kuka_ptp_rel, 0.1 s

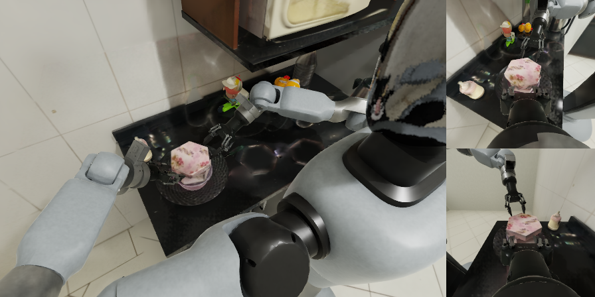R joints -19 56 -29 92 30 -26 -53, 446 89 133, -3 85 -52, 100 3 0, 65. L joints 114 6 -59 -111 -56 21 40, 418 222 136, 26 -61 -75, -92 -38 -1, 64. Camera -54 318 811, 55 -33 -77, -52 -86 0

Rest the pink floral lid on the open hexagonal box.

R: GRIP(62.8)
L: PTP_REL {A1 0.04, A2 0.04, A3 0.01, A4 -0.01, A5 -0.08, A6 0.00, A7 -0.08}
L: GRIP(59.5)
